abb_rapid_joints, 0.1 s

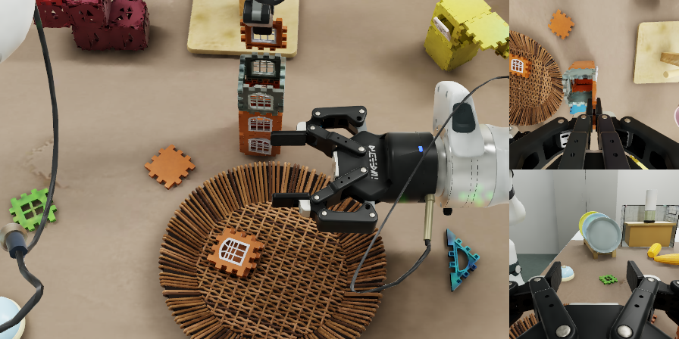R joints 8 3 7 -144 102 98 -148, 394 -5 185, -5 100 0, 100 5 0, 72. L joints -26 23 -12 -81 4 104 -123, 572 15 209, 1 -2 -100, 100 -6 1, 6. Camera -7 2 867, 50 2 -86, 4 -100 0
T_ROB_R: MoveAbsJ [8.2,2.5,7.1,-143.9,101.7,97.7,-147.7], vmax, fine, tool0;
T_ROB_R: g_MoveTo 71.7;
T_ROB_L: MoveAbsJ [-25.9,22.7,-12.1,-80.6,3.8,104.4,-122.6], vmax, fine, tool0;
T_ROB_L: g_MoveTo 5.9;

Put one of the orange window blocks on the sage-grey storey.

T_ROB_R: g_MoveTo 72.0;
T_ROB_L: MoveAbsJ [-26.4,26.4,-11.7,-74.9,4.3,100.7,-123.8], vmax, fine, tool0;
T_ROB_L: g_MoveTo 0.1;
